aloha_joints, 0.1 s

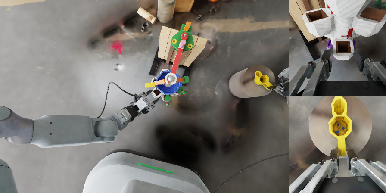R joints 1 33 -64 61 32 -25 -49, 506 -427 176, 10 15 -98, 84 -54 0, 14. L joints 25 -37 80 -100 -49 -19 -31, 358 70 160, 67 -54 -51, -64 -77 -1, 40. Camera 289 69 967, 5 7 -100, 23 -97 -5
[0.432, -0.654, 1.403, -1.749, -0.861, -0.329, -0.542, 0.39, 0.016, 0.579, -1.125, 1.070, 0.556, -0.434, -0.847, 0.14]

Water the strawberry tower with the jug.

[0.432, -0.654, 1.403, -1.749, -0.861, -0.329, -0.542, 0.00, 0.018, 0.579, -1.129, 1.070, 0.557, -0.432, -0.847, 0.00]
